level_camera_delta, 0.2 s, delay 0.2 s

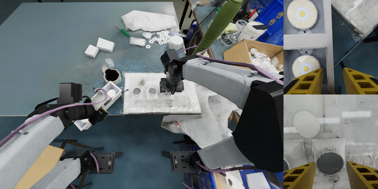R 147 504 279, 7 98 19, 100 -8 1, 48. L -194 509 164, 27 90 34, 75 2 -66, 31. Camera 556, 0 90 44, 100 0 0

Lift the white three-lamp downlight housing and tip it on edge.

R500498501500500500499 L499499503501499500499
